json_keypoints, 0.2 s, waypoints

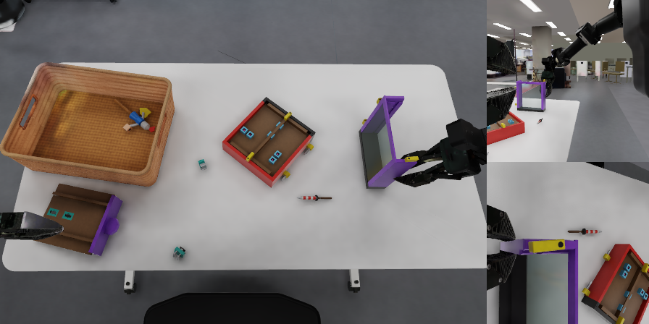R 451 -386 91, 0 58 -81, 100 1 1, 13. L 267 297 289, 7 -99 -14, -3 14 -99, 18. Camera 146 -6 872, 39 -1 -92, 2 -100 2
{"right": {"points": [451.6, -455.6, 188.5, 434.7, -385.8, 90.9, 467.8, -385.4, 91.1]}, "left": {"points": [258.1, 416.0, 305.9, 266.3, 300.1, 270.4, 267.5, 294.9, 307.9]}}

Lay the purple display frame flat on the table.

{"right": {"points": [453.1, -458.4, 188.6, 426.7, -388.2, 91.6, 477.5, -387.6, 91.4]}, "left": {"points": [257.0, 419.8, 302.7, 266.7, 307.8, 252.4, 271.3, 297.5, 307.0]}}
